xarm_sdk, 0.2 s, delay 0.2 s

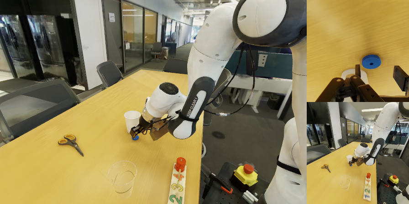R 585 32 45, 49 1 -87, 0 100 1, 54. Camera 118 447 532, 60 -67 -44, -73 -68 4
arm.set_servo_cartesian([585.5, 31.8, 45.5, 179.2, 29.6, 179.5])
arm.set_gripper_position(542)

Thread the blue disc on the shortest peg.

arm.set_servo_cartesian([592.5, 28.8, 45.3, 179.8, 29.8, 179.6])
arm.set_gripper_position(546)
